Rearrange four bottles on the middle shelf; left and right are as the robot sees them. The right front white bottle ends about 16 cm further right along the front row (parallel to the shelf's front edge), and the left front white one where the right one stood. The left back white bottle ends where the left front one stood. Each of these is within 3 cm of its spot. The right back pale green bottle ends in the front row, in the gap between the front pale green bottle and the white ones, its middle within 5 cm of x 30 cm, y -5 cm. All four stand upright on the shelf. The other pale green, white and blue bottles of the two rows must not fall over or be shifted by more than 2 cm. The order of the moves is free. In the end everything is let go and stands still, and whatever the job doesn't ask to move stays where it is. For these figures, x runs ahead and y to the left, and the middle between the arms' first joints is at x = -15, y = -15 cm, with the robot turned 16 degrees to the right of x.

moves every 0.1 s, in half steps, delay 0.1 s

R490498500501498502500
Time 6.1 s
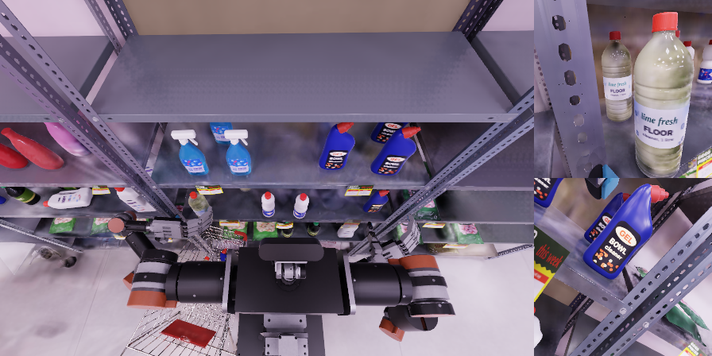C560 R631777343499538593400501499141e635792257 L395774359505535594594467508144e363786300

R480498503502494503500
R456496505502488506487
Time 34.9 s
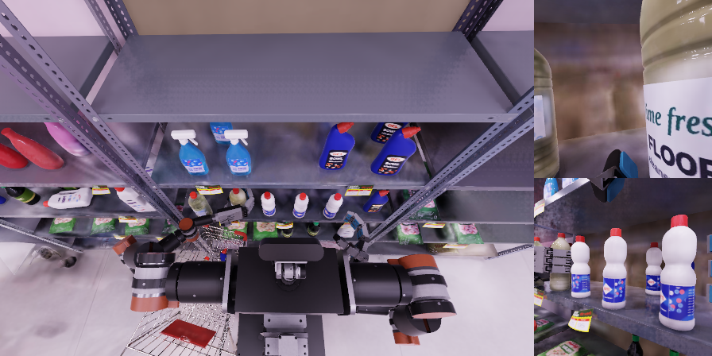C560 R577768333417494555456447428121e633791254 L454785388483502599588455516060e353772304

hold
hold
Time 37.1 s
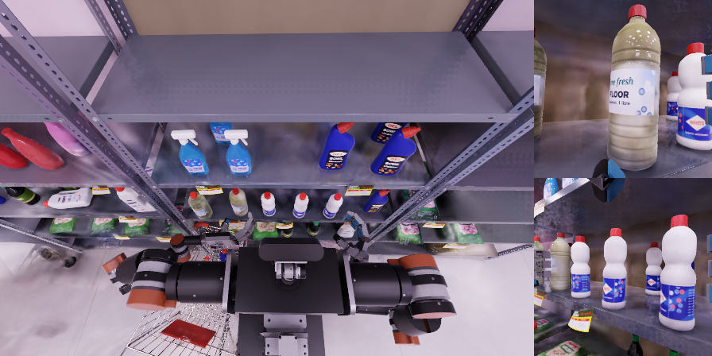C560 R577768333417494555456447428121e633791254 L452791358510501600582443493118e347773284

hold
hold
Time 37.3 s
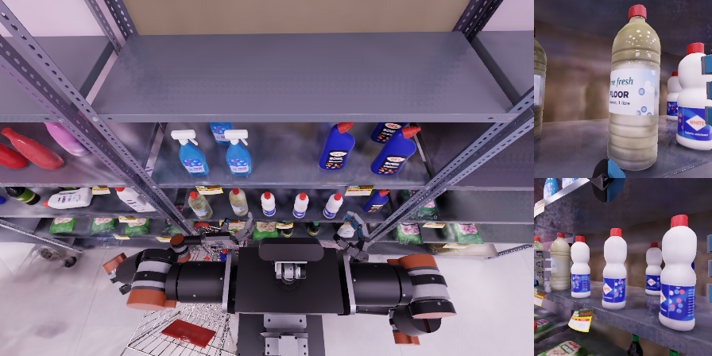C560 R577768333417494555456447428121e633791254 L452791358510501600582443493118e347773284

hold
hold
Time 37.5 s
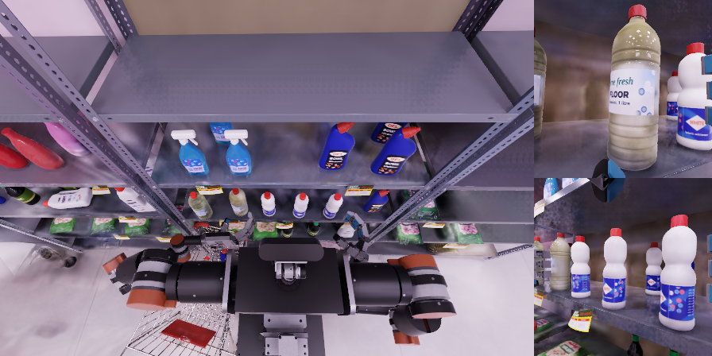C560 R577768333417494555456447428121e633791254 L452791358510501600582443493118e347773284

hold
hold
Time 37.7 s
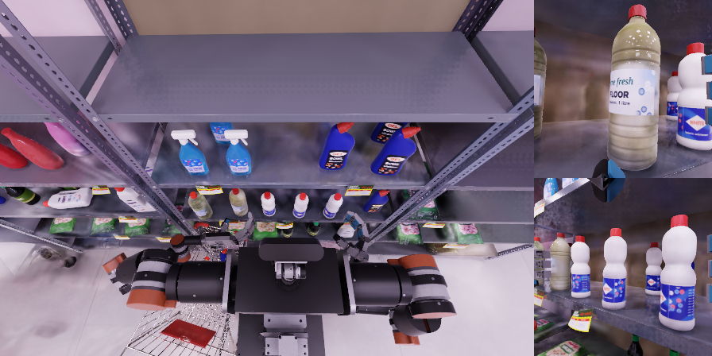C560 R577768333417494555456447428121e633791254 L452791358510501600582443493118e347773284

done
